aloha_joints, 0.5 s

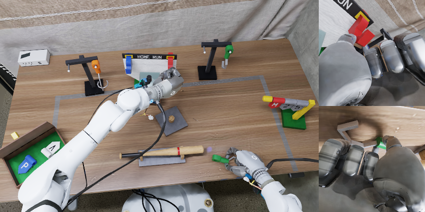R joints -104 -24 11 -129 -40 -7 18, 357 -246 18, 18 38 -91, -91 42 0, 17, tips -46 -147 237, -45 -172 237, -21 -138 141, 0 -139 138, 20 -145 131. L joints 4 36 63 -93 133 -21 16, 691 -51 224, 98 -13 -17, -13 -99 1, 17, tips -49 148 233, -48 174 234, -21 140 139, 0 142 135, 20 148 127. Camera 115 69 1030, 47 -6 -88, -13 -99 0
[0.075, 0.621, 1.101, -1.630, 2.316, -0.375, 0.271, 0.19, -0.049, 0.148, 0.233, -0.048, 0.174, 0.234, -0.021, 0.140, 0.139, 0.000, 0.142, 0.135, 0.020, 0.148, 0.127, -1.818, -0.426, 0.197, -2.245, -0.692, -0.114, 0.310, 0.18, -0.046, -0.147, 0.237, -0.045, -0.172, 0.237, -0.021, -0.138, 0.141, 0.000, -0.139, 0.138, 0.020, -0.145, 0.131]

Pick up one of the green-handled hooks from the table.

[0.109, 0.632, 1.119, -1.608, 2.376, -0.272, 0.285, 0.00, -0.049, 0.148, 0.233, -0.048, 0.174, 0.234, -0.021, 0.140, 0.139, 0.000, 0.142, 0.135, 0.020, 0.148, 0.127, -1.818, -0.426, 0.197, -2.245, -0.692, -0.114, 0.310, 0.00, -0.046, -0.146, 0.237, -0.045, -0.172, 0.237, -0.021, -0.138, 0.141, 0.000, -0.139, 0.138, 0.020, -0.145, 0.131]
